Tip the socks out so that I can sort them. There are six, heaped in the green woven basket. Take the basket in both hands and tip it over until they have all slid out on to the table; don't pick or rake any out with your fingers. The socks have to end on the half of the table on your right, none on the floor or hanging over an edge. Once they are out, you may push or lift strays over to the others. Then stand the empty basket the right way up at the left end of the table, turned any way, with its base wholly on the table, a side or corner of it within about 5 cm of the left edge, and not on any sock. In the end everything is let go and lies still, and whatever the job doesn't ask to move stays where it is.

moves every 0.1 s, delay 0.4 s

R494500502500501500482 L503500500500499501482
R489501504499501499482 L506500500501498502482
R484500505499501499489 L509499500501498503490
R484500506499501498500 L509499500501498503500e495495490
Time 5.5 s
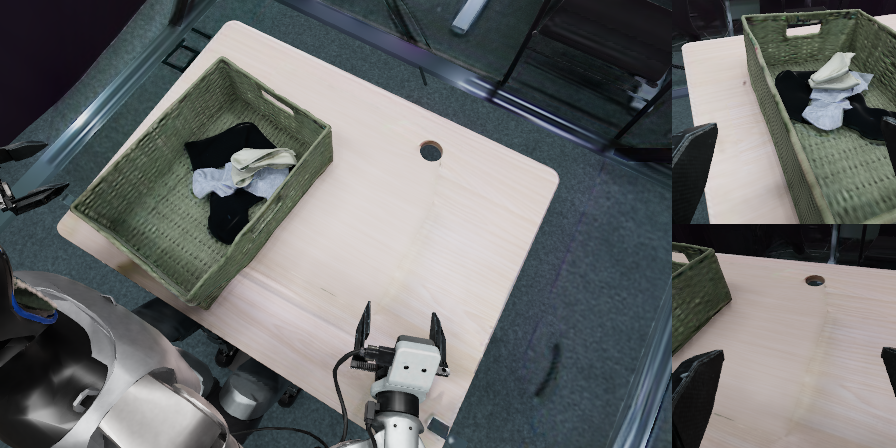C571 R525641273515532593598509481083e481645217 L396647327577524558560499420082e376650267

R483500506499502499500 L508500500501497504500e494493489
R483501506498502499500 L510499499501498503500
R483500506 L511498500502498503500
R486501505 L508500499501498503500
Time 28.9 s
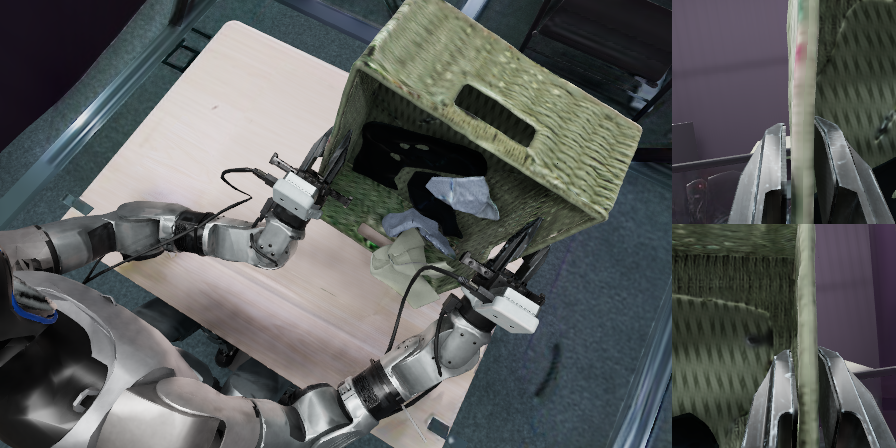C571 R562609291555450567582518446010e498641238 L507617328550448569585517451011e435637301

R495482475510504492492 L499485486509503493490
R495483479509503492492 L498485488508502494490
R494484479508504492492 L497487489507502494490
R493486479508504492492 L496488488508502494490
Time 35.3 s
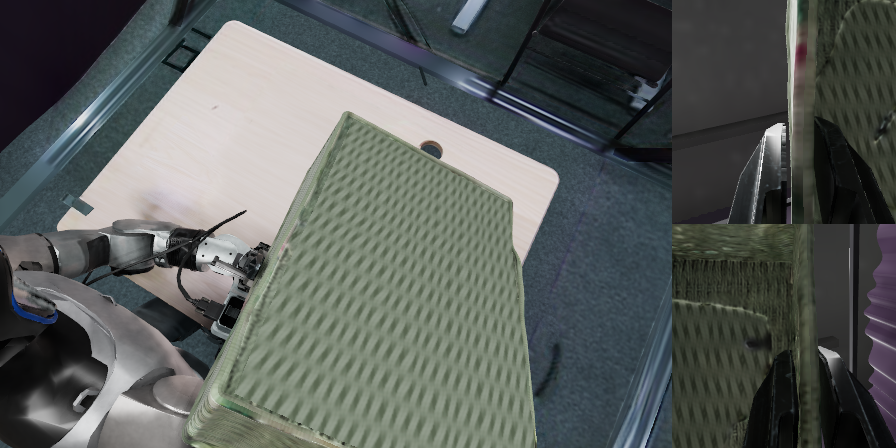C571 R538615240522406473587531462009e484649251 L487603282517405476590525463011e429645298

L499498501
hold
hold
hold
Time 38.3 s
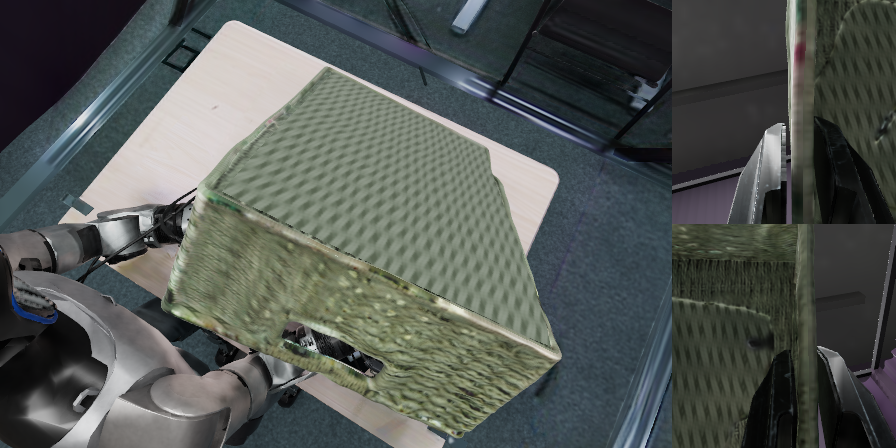C571 R536601264524403497589523461010e483648256 L484596305521402498591520464011e424645303

R498496518496499502491 L495498516495500500490
R499498511 L497499511497500500490
R498498512498500501491 L496500511497500500490
R498498514497500501491 L495500513496499500490
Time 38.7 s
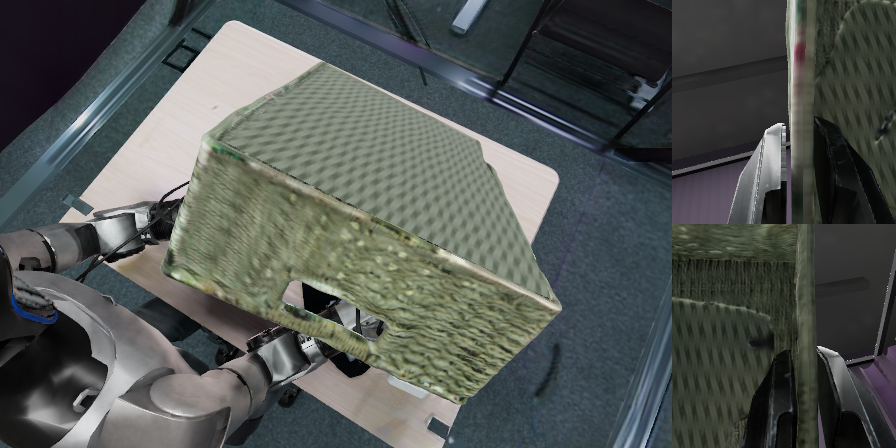C571 R535599270526403503589523461010e483648257 L483596311522403504591520464011e423645304

R498498517496499502491 L495500516495499500490
R497498517496499502491 L495500516495500501490
R497497518496499502491 L495499516495500500490
R497496518496499502491 L494498516495499500490
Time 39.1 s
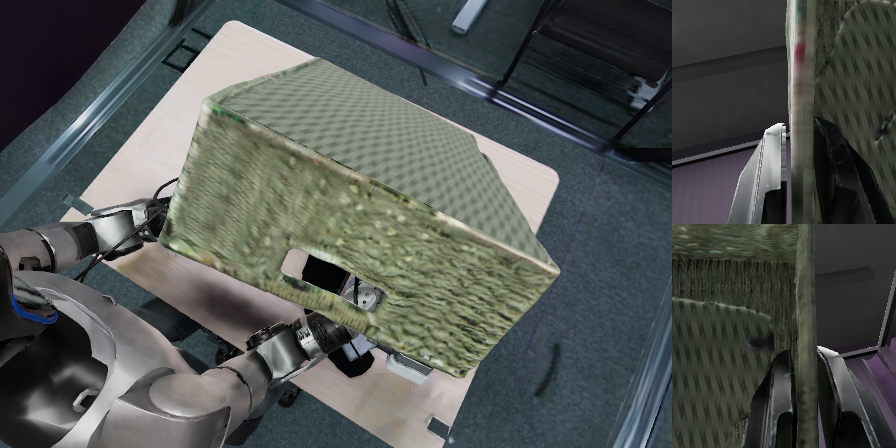C571 R535598275527404507589522461010e483648258 L482595315523403508591519464011e422645304

R497496518496499502491 L494499516495499500490
R497496518496499502491 L494499516495499500490
R497497512 L495499510
R498498512498500501491 L495499510497500500490
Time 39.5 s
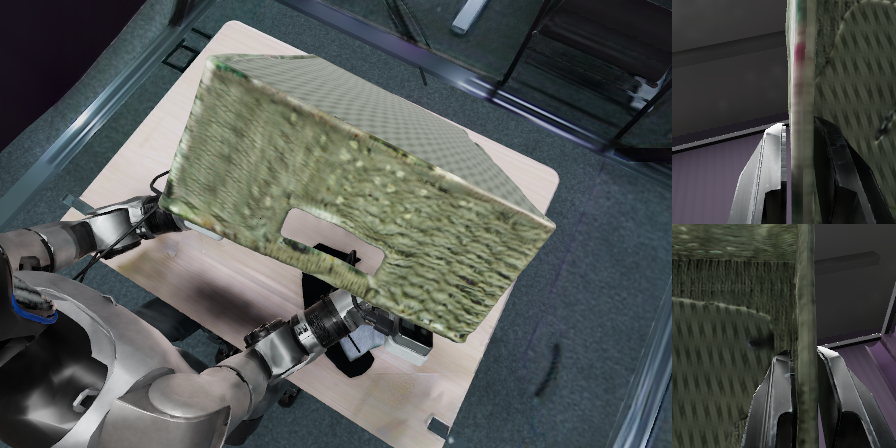C571 R534597280528405514589521460010e483647259 L481596320525404514591518464011e420645305

R497498514498499502491 L495499512497500500490
R497498517496499502491 L494499515496499500490
R497497517496499502491 L494500515495499500490
R496497518496499502491 L493499516495499500490
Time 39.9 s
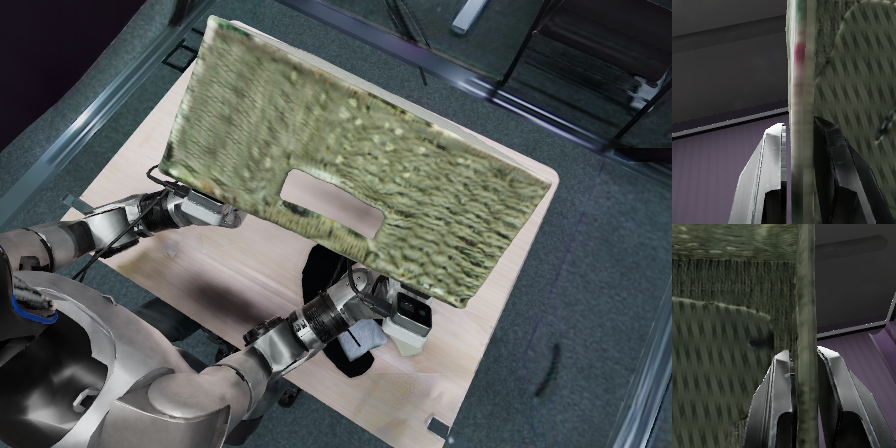C571 R534595285530406519589520460010e482647260 L480596325526406520592518464011e419645305

R496497518496499502491 L493499515496499500490
R497497517496499502491 L494499515496499500490
R496496518496499502491 L493499515495499500490
R497498512 L494498510
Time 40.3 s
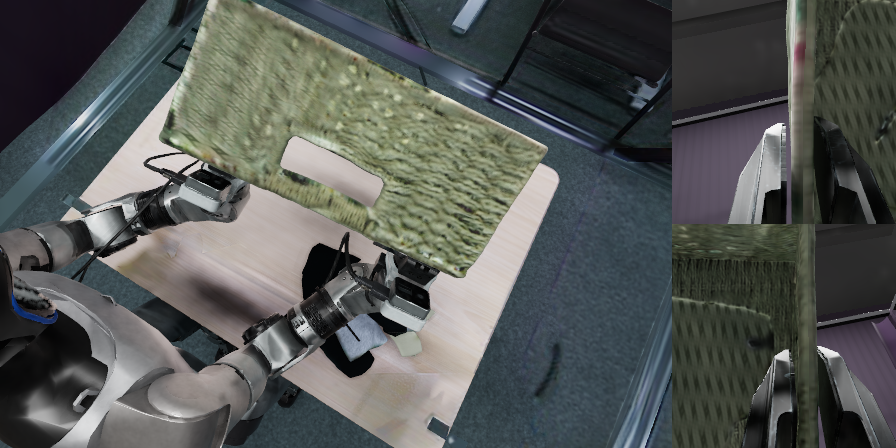C571 R533595291531408525589519460010e482646261 L480597329528407526592517464011e418645306

R497498512499499501491 L494498510498499500490
R496497513498499501491 L494498511498499500490
R496497516497499501491 L493499514496499500490e498502498
R495496517497499501491 L493499515496499500490e498502498
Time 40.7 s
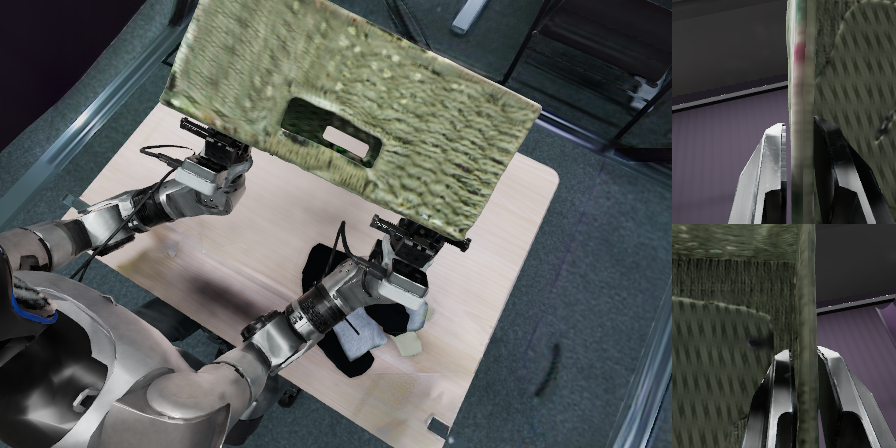C571 R533594297533411531589518459010e482646262 L478597334529410532592517464011e417645306

R495496517497499501491 L493498515496499500490
R495496516497500501491 L493498515496500500490
R495496517496499502491 L493499515496499500490
R495496517496499501491 L492499515496499500490
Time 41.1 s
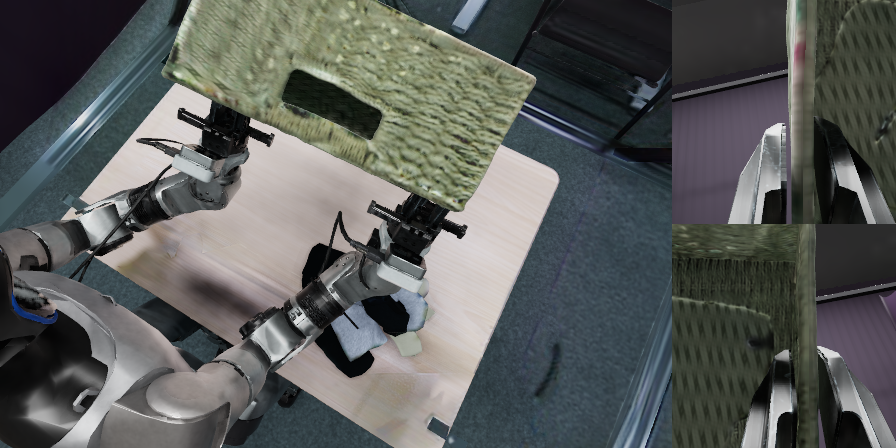C571 R532594302534413536590518460010e482645263 L477598339531412537592517464011e416646306

R495495511 L493498509
R495496511499499501491 L493497509498499499490
R495497513498499501491 L493498510497499500490
R494496516497499501491 L491498513496499500490
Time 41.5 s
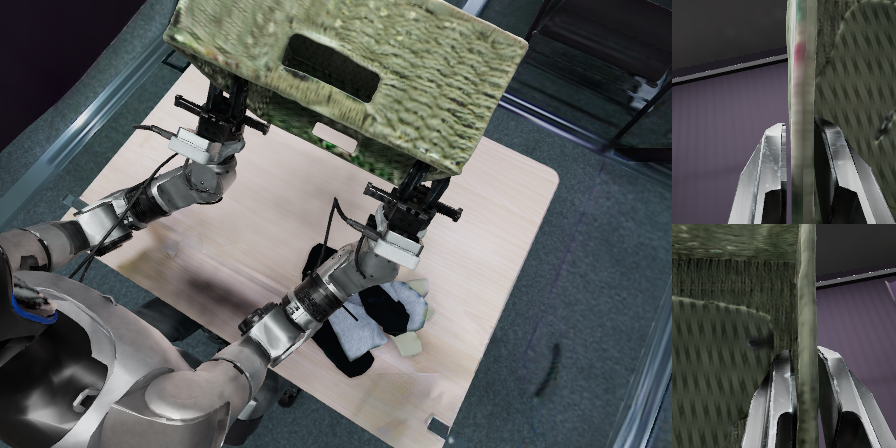C571 R532593308535416542590517459010e482645265 L476599344532416543592516464011e415646306

R494495516497499501491 L491498514496499500490
R494495516497499501491 L492497514497499499490
R494495517497499501491e495495510 L492497514497499499490
R494495516497499502491e495495510 L491497514497499500490
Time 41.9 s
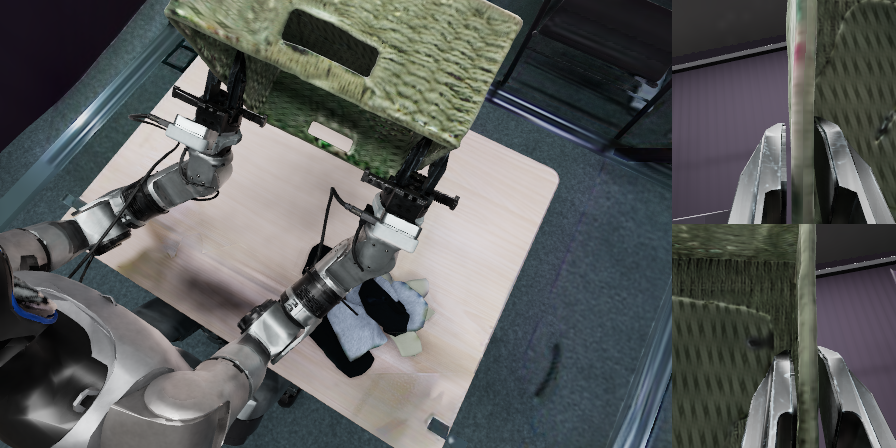C571 R531593312536419547590516459010e481644266 L475600348533419548592516464011e415646307

R494495516498499502491 L492496514497499500490
R496496510 L494495508
R495495510499499501491 L493494508500499499490
R494494512499499501491 L492494509499499500490
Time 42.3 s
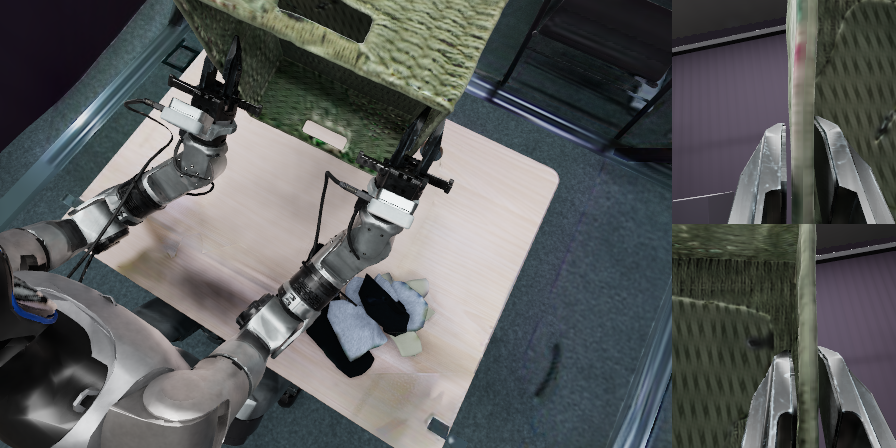C571 R530593318537423552590515459010e481643268 L473601353534423554592514463011e414646307

R493493515498499502491 L490494512498499500490
R493493516498499502491 L490493512498498500490
R493494516497499502491 L490494513498499500490
R493493516498499501491 L490494513498499500490
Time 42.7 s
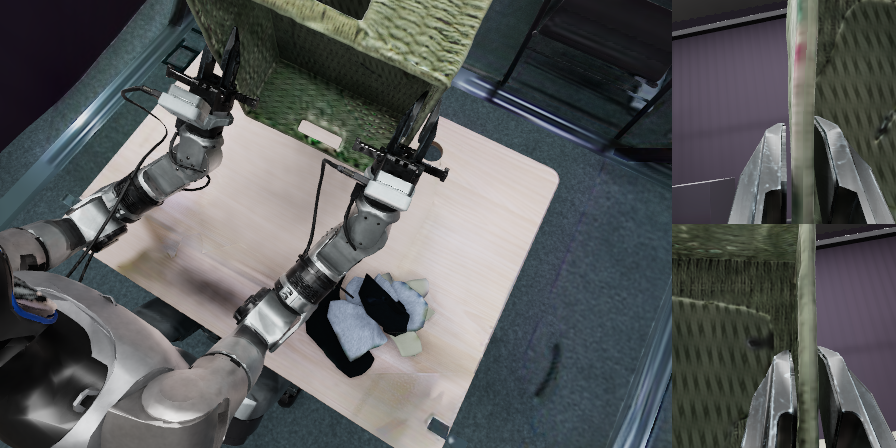C571 R529593323538427557590515458010e480642269 L473602357535427558592514463011e413645308

R492493516498499501491 L490493513498498500490
R493493516498499502491 L491493512499498500490
R494493509 L493492507
R492493510499499501491 L491492508500499500490
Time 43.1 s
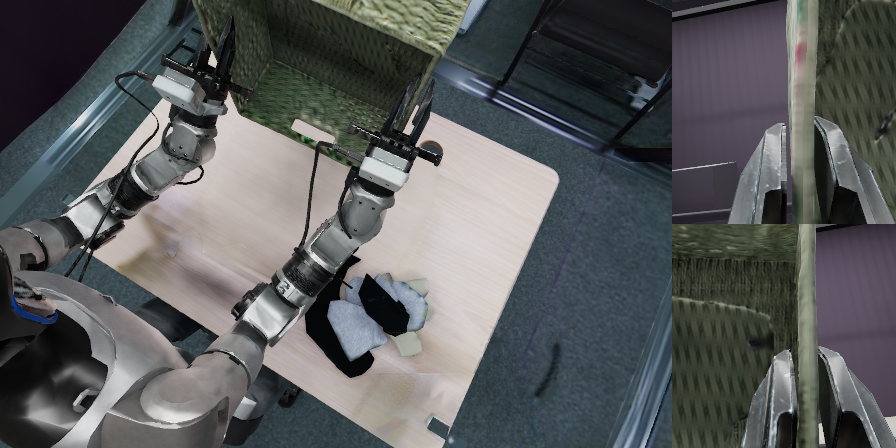C571 R527593329539432562590514458010e480641271 L471603361536432563592514463011e412645309

R491493513499498501491 L489492510499498500490
R490492515498498502491 L488491512499498500490
R490491515498499502491 L487491512499498500490
R490492515497499502491 L488492512499498500490
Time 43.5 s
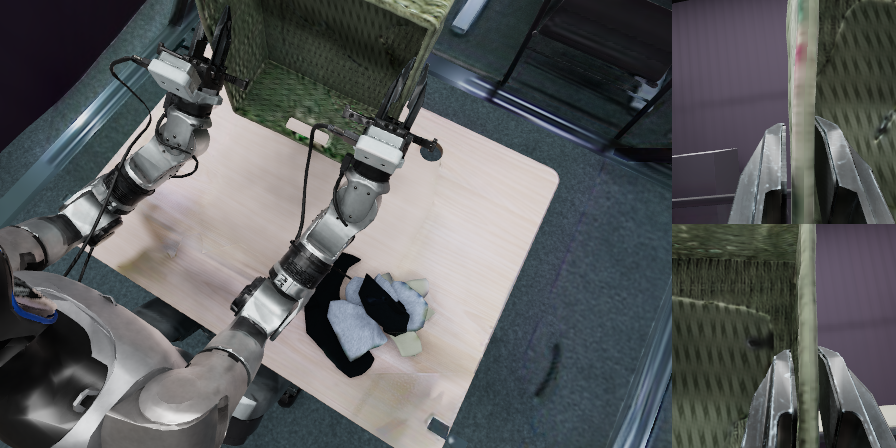C571 R526593334540436566590513458010e480639273 L469604365537436567592513462011e411644310

R489491516498499502491 L487491512499498500490e498498502
R489491516498498502491 L487490512499498500490
R489491515498498502491 L487490512499498501490
R489493515497498502491 L487491511499498501490
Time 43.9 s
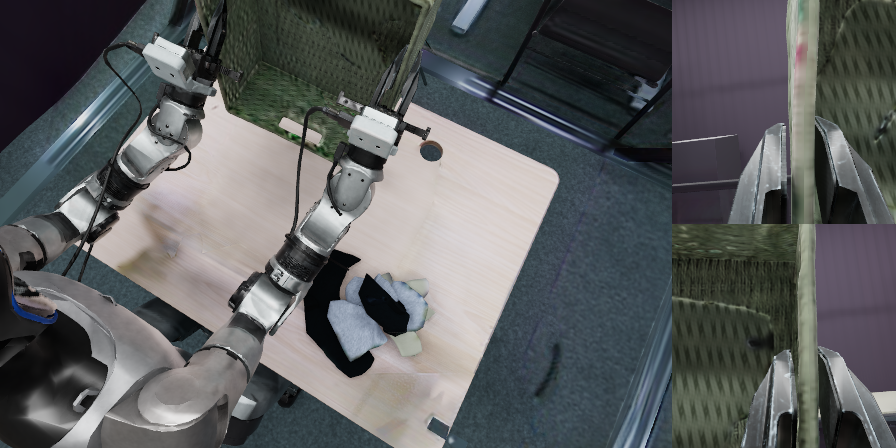C571 R525594339541441570590512458010e479638274 L467605369538442572591513462011e410644310

R488493515497499502491 L486491511499498501490
R487492515497499502491 L485491511499498501490
R486492515497499502491 L484490511499498501490
R486491515497499502491 L484490511499498501490
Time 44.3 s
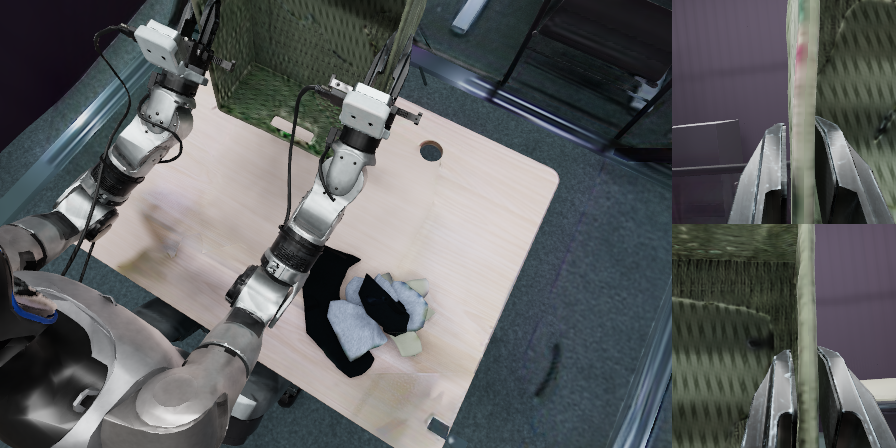C571 R522594344542447574590512458010e479636276 L464606374539448576591512461011e409643311

R486491515497499502491 L485490511499498501490
R486492515497499502491 L485489511499498501490
R489491511 L488489508
R487491510499499501491 L487489507500498501490
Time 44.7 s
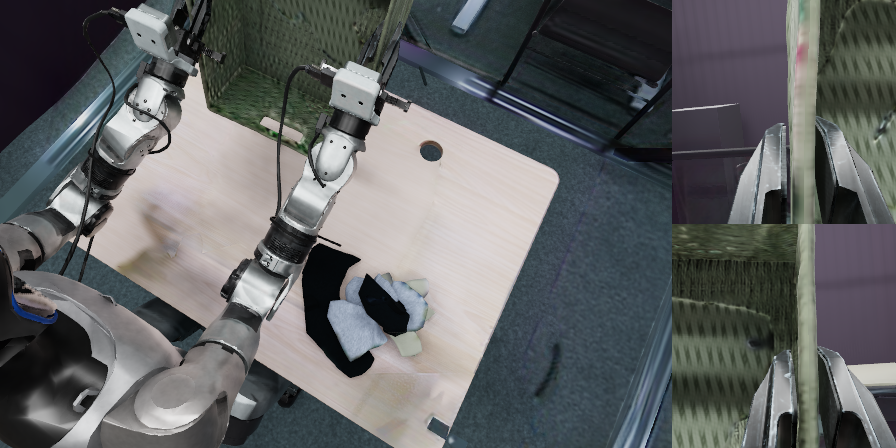C571 R519594349542454578590511457010e478634278 L461607377540455580591512461011e407642312

R486491511498499502491 L485489508499498501490
R484492513496498502491 L483490509498498502490
R483491513496499502491 L483490509499498501490
R483491513496499502491 L482490510499498502490
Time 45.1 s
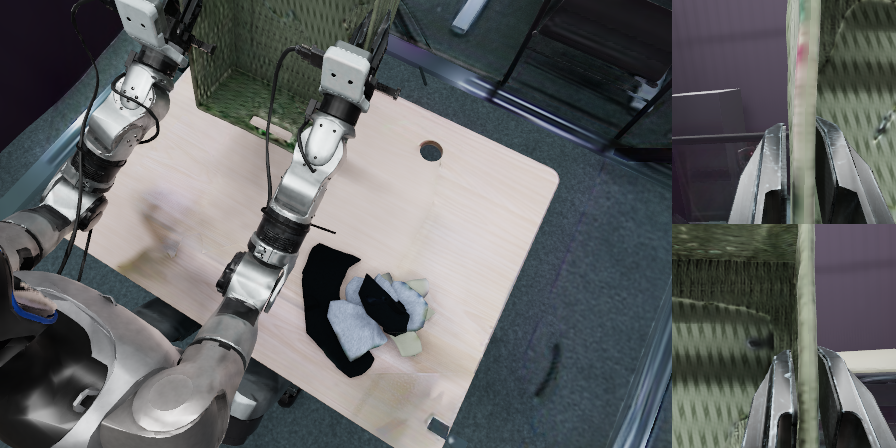C571 R517595354543460581590510457010e477632280 L458608381541461583591511460011e405640314

R483492514496499502491 L482490511498498502490
R485492511497499502492 L485490508
R485493510497499502491 L485491507499498502490
R483494510497499502491 L483491507499498502490
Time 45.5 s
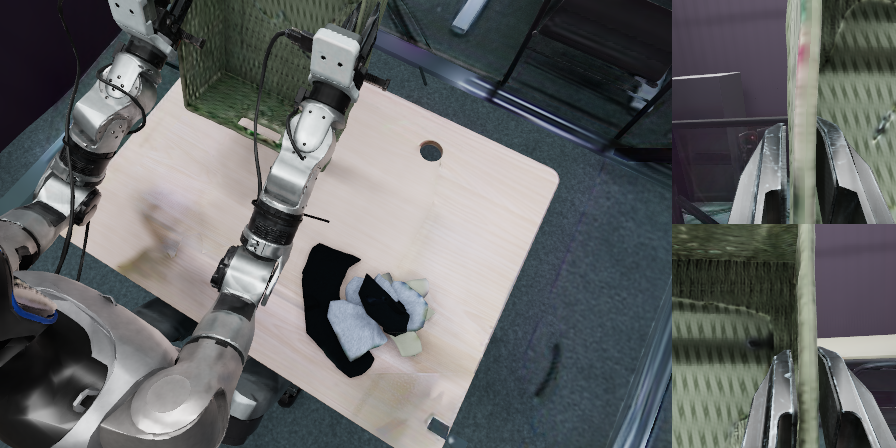C571 R513595358544468584590510457010e475630282 L454608383541469586591510460011e404639315

R482494512496499503492 L481492508498498503490
R481494512495499502492 L482493508497498502490
R482495511494499502491 L482493508497498503490
R484493508496499502492 L485492506498499502490
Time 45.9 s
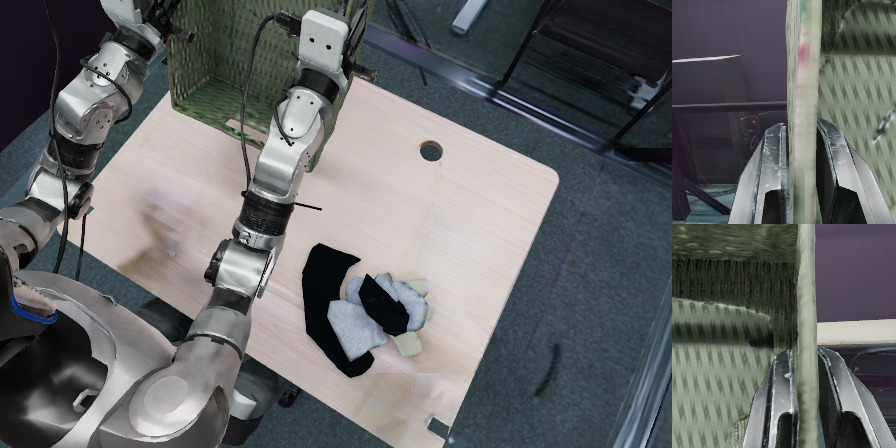C571 R510597362544476586590509457010e474627284 L450610386542477588591510459011e402637316

R484496508496499502492 L484494506498498502490
R483498508495499502492 L484496505497498503490e496494502
R482499508494499503492 L483497505496499503490
R481499507494499503492 L482497505496499503490
